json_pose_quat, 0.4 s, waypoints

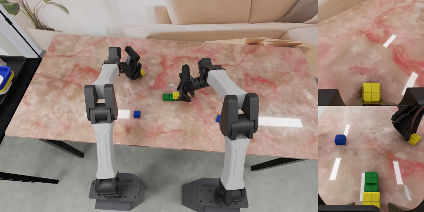R 459 -41 40, 1 80 -59, 100 0 1, 63. L 599 188 13, 52 -63 -58, -76 -64 2, 33. Camera -2 45 787, 46 2 -89, 5 -100 1
{"right": {"position": [0.459, -0.041, 0.040], "rotation": [0.316, -0.631, -0.632, -0.321], "gripper": 0.063}, "left": {"position": [0.599, 0.188, 0.013], "rotation": [0.201, 0.808, -0.371, 0.411], "gripper": 0.033}}

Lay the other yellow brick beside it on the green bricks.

{"right": {"position": [0.458, -0.040, 0.043], "rotation": [0.324, -0.628, -0.628, -0.325]}, "left": {"position": [0.602, 0.189, 0.016], "rotation": [0.195, 0.807, -0.373, 0.414], "gripper": 0.020}}
